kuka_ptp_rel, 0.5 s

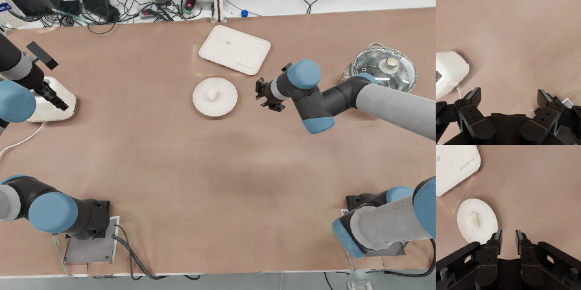R joints -153 -87 124 -149 -85 77, 392 -142 196, 30 26 -92, -69 -61 -40, 22. L joints -204 -117 115 -89 -89 18, 333 521 339, 2 0 -100, -67 -74 -2, 85. Camera -106 -11 1022, 37 4 -93, -1 -100 -4

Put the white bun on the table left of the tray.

R: PTP_REL {A1 0.17, A2 0.27, A3 -0.01, A4 -0.26, A5 -0.06, A6 0.14}
R: GRIP(21.7)
L: PTP_REL {A1 -2.10, A2 4.83, A3 -2.54, A4 -2.25, A5 0.05, A6 -2.78}
